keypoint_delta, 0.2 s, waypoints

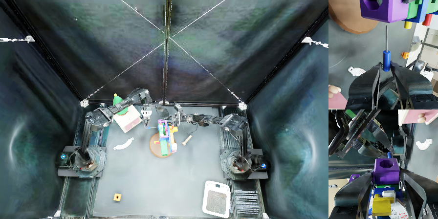R 10 1085 436, -99 -1 -14, -1 100 -3, 36. L -89 1093 406, 6 68 -73, 14 -73 -67, 9. Camera 1256, 2 90 44, 100 -2 0

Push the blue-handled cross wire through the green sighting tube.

R500500500500536499500464501 L504484500505511511509497499
